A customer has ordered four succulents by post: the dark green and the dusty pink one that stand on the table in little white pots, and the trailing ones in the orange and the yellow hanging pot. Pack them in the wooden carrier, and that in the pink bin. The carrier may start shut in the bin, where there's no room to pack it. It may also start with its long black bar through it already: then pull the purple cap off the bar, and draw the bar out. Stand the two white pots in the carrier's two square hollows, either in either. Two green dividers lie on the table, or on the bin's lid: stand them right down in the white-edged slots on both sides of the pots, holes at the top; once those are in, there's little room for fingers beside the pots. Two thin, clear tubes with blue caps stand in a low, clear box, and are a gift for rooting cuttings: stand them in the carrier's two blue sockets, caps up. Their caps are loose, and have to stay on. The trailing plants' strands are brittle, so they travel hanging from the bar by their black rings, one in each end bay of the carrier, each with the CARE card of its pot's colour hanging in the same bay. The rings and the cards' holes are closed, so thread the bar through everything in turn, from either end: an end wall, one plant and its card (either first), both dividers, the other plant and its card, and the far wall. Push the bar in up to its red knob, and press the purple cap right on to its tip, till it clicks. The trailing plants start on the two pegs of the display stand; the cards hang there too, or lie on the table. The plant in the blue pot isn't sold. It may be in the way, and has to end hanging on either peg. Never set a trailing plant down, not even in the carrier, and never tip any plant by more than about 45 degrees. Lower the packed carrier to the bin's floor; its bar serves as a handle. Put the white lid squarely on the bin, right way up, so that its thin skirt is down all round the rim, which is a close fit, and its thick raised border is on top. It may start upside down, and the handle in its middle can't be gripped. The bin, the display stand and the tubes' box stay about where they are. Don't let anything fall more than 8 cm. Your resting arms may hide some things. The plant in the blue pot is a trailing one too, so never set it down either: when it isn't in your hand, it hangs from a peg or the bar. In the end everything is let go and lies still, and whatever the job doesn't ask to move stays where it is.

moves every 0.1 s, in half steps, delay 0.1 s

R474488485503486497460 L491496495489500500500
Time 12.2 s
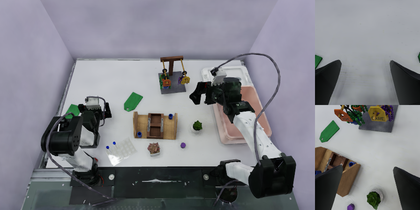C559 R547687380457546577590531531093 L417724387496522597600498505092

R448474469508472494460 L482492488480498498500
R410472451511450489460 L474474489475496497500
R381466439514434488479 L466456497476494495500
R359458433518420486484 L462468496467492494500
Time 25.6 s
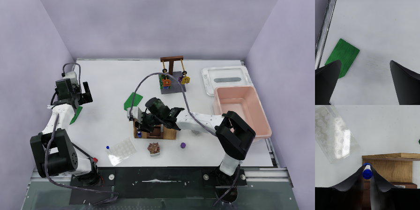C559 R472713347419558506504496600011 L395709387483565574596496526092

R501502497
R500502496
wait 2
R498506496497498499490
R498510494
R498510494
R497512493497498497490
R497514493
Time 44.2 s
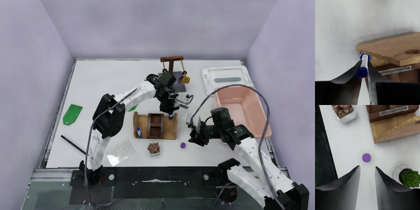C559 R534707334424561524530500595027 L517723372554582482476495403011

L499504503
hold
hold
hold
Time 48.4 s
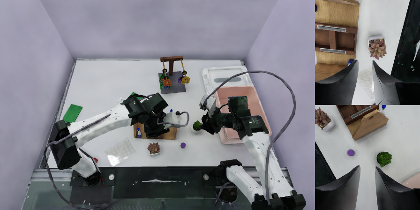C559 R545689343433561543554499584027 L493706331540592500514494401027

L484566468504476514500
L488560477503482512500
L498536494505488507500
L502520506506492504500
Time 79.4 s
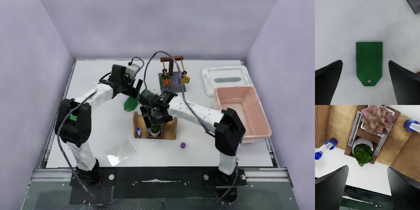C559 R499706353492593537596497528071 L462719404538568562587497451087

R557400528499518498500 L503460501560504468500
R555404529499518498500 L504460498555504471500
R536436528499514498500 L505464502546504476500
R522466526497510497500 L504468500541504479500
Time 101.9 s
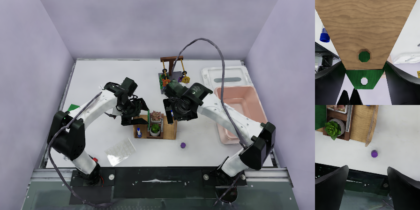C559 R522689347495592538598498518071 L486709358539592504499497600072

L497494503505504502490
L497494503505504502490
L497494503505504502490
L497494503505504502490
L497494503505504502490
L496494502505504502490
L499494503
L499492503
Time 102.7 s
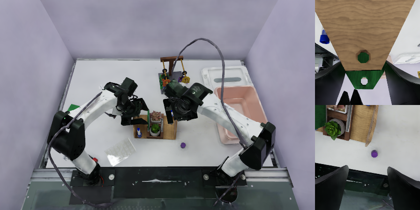C559 R522689347495592538598498518071 L486710358538592504500495600072

L501492502
L500492500
L500496500
L499496498
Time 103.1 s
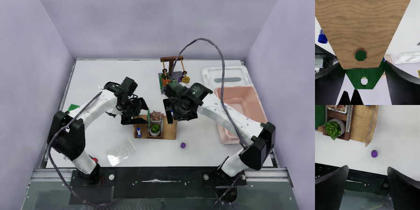C559 R522689347495592538598498518071 L486709359538592506501494600072

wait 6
L497504499497498499490
L493508499497498497490
L494508500
L497508497
L496508495
L496508495
L495508493
L496508495
L498508494
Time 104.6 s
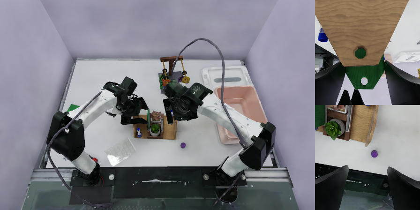C559 R522689347495592538598498518071 L486708359538592506501494600072

L498506494
L500504496
hold
hold
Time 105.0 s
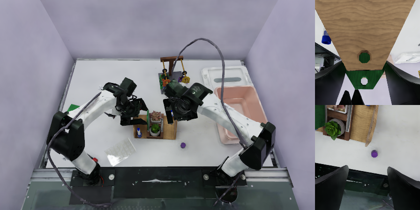C559 R522689347495592538598498518071 L485709358539592504500495600072

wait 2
L500500504
L500502506
L500502506
L502502504
L502502504
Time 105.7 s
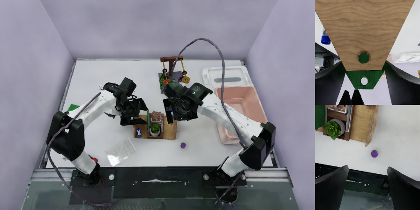C559 R522689347495592538598498518071 L485709358539592504500495600072

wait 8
L501508502496500502490
L501514502494500502490
L501520502493500503490
L501518502491500504490
L501516502495500504490
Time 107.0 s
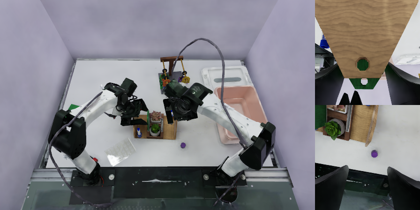C559 R522689347495592538598498518071 L486712358538592502501498600072

L503516501
L503510501
L502514499
L503520497
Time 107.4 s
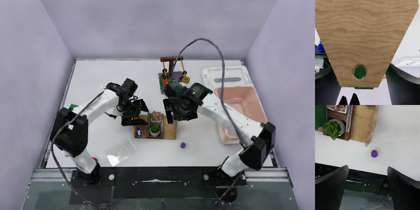C559 R522689347495592538598498518071 L486713359538593501501499600072

L503520497
L503518497
L501516497
L501514497
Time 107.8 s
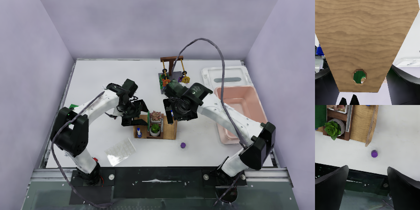C559 R522689347495592538598498518071 L486714359538593501501499600072

L501512497
L501512497
L499510498
L499508498
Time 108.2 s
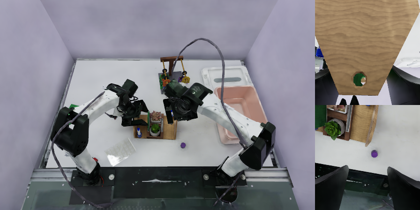C559 R522689347495592538598498518071 L486715359538593501501499600072

L499504498
hold
hold
hold
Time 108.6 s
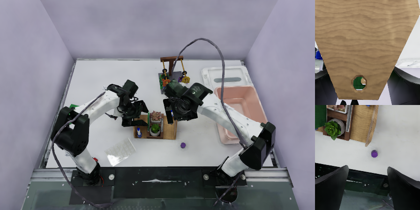C559 R522689347495592538598498518071 L486716359537593501501499600072

hold
hold
L499500498500500500514
L497500499500500500514
L497500499500500500514
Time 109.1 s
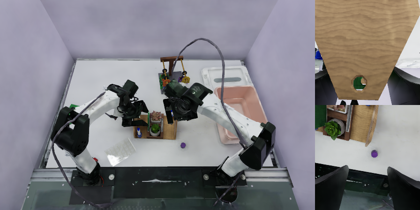C559 R522689347495592538598498518071 L486716359537593501500499600077

hold
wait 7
L497478497498504501500
L491460495496506502500
L492444497496510502500
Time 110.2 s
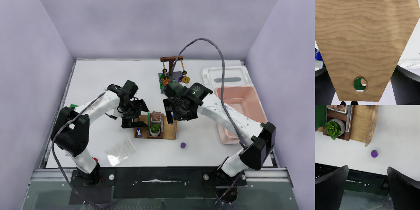C559 R522689347495592538598498518071 L486716358536593500501500600085

L495434498498512501500
L491436493497514499500
L488442486496516500500
L472434484501528502500
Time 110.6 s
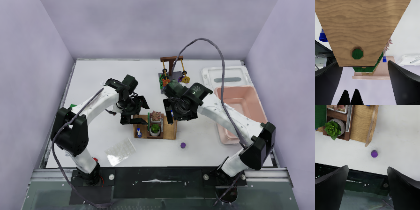C559 R522689347495592538598498518071 L485707358536593499506499600085

L460422486505538502500
L425408497516554502500
L395402503526566504500
L364406511534578508500
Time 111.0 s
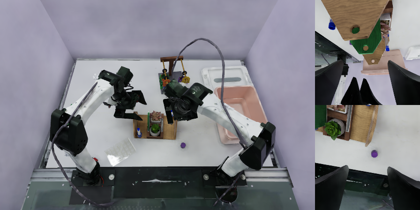C559 R522689347495592538598498518071 L477695360536593500523491597085

L348412515538586512500
L335430521540594518500
L330452528540600522500
L324480534538602528500
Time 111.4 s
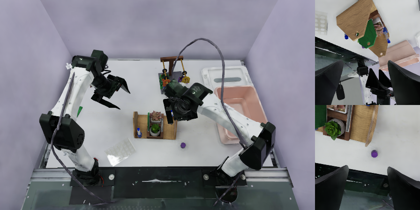C559 R522689347495592538598498518071 L457683366533594510550474583085

L322492541539604531500
L322504550541604535500
L321510559544604538500
L324538562540598538500
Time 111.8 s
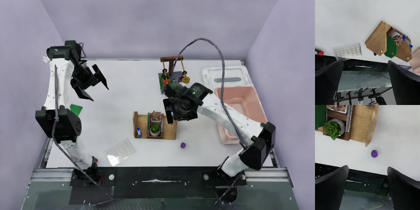C559 R522689347495592538598498518071 L425682375524595517584471545085

L328564565536592539500
L342596568533582538500
L356620571531574537500
L374640567525564533500
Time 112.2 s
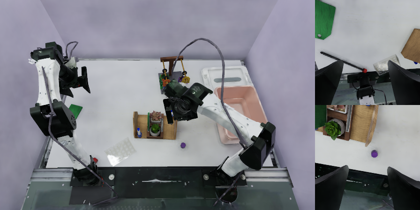C559 R522689347495592538598498518071 L404692379518596520597479513085

L383646568524556531500
L396644563520550528500
L406638554519544525500
L424612542515536520500
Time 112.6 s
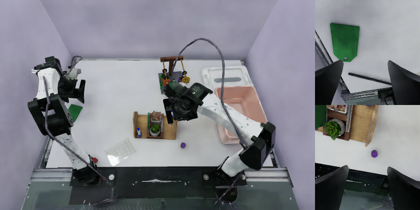C559 R522689347495592538598498518071 L389715383514597520599488488085

L441592531510528513500
L459554526509518511500
L471526523508512508500
L479510517507508506500
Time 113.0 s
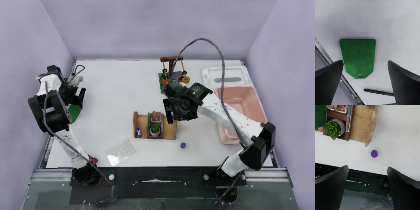C559 R522689347495592538598498518071 L382728386512597520597493476085

L485504515506504504500
L486504512505502502500
L487504510
L489504509
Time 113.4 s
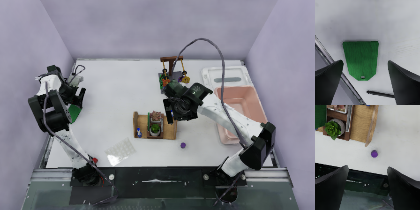C559 R522689347495592538598498518071 L381728387511597522596495474085

L492504506
L498502505
L500498504
L502496504
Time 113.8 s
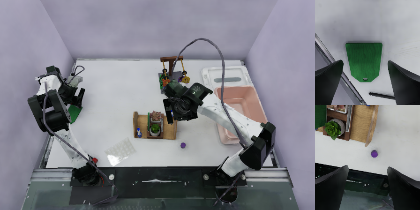C559 R522689347495592538598498518071 L380729387511597522596495474085

L502496504
L502496504
L501496502
L501496502
L501496502
L501496502
L501496502
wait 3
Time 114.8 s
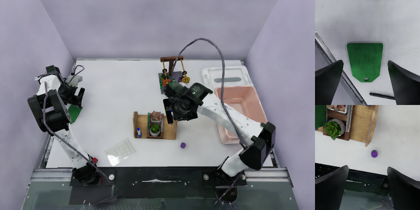C559 R522689347495592538598498518071 L380729388510597523596496474085

hold
L502512499
L502522499
L500528500
L501530497
L504536494
L504540490
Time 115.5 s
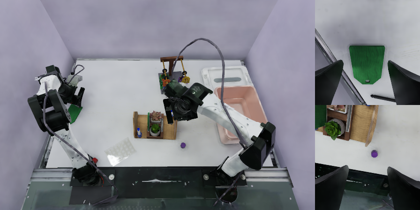C559 R522689347495592538598498518071 L379730389510597524596497474085

L504540490
L504540490
L505540491
L505534491
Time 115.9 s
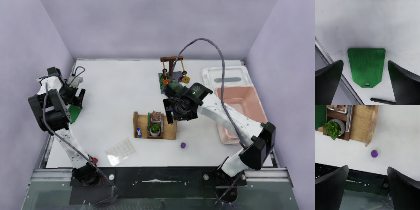C559 R522689347495592538598498518071 L379733389510597524596497474085

L505528491
L504524490
L504520490
L506520489
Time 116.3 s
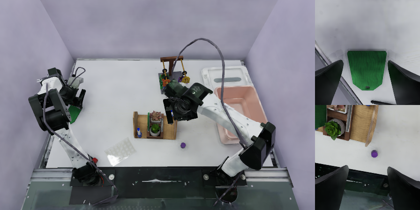C559 R522689347495592538598498518071 L379734389510596525596497474085

L506520489
L506520489
L503512492
L501506497
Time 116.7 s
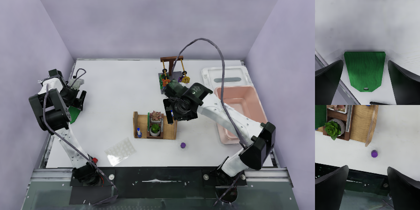C559 R522689347495592538598498518071 L380736388511597523596496474085

hold
hold
L498500501501500502460
L498498501501500502460
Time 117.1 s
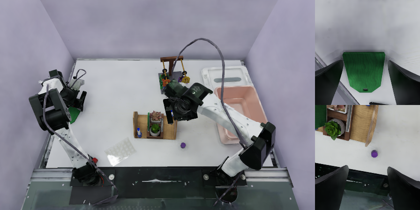C559 R522689347495592538598498518071 L380737388511597523596496474075

L500500500500500500460
L500500500500500500460
L500500500500500500460
L500500500500500500460
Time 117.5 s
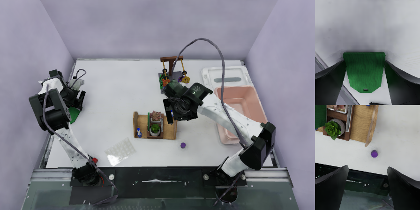C559 R522689347495592538598498518071 L380737388511597523596496474072

hold
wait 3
R465494519508480510520 L507466495499496498490
R427488539518458523520 L514434492497492497490
R383490564529436533515 L536422483487476490490
